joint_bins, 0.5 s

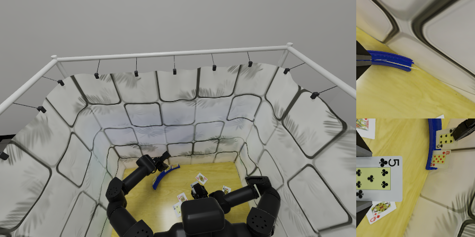R joints -66 -45 116 -131 -81 1 -77, 337 -62 124, 74 15 -65, 34 -93 17, 62. L joints -70 44 -84 -86 49 44 -25, 546 156 111, 28 -42 -87, -87 -49 -4, 1. Camera -64 75 1297, 70 -4 -72, -9 -100 -3

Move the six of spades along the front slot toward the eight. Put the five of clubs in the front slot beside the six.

122 122 139 121 154 139 133 137 128 128 128 128 128 128 128 0
